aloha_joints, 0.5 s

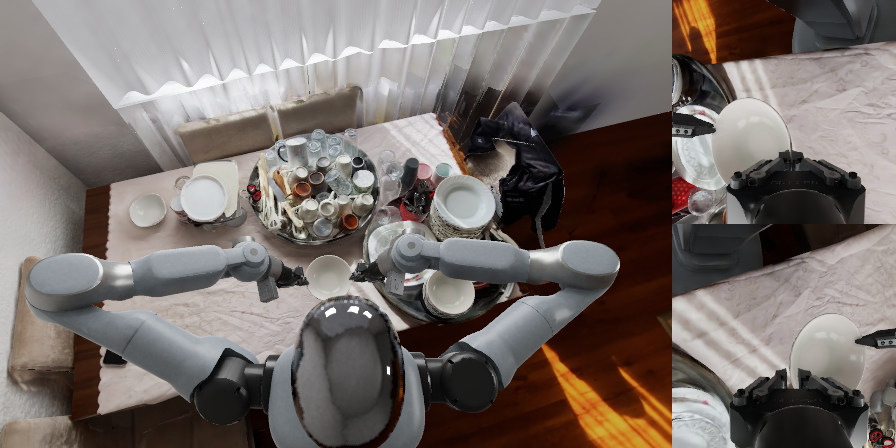R joints -150 -37 100 131 -9 4 -48, 309 -33 200, 8 47 -88, 15 86 48, 14. L joints 113 33 -56 -134 5 -9 33, 301 109 195, 9 -42 -90, -21 88 -43, 2. Camera -45 6 1266, 46 1 -89, -1 -100 -2
[1.965, 0.569, -0.979, -2.343, 0.081, -0.151, 0.576, 0.02, -2.623, -0.637, 1.745, 2.279, -0.158, 0.074, -0.836, 0.14]

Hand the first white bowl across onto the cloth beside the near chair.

[1.965, 0.566, -0.978, -2.346, 0.086, -0.152, 0.568, 0.00, -2.584, -0.590, 1.763, 2.300, -0.117, 0.107, -0.865, 0.18]
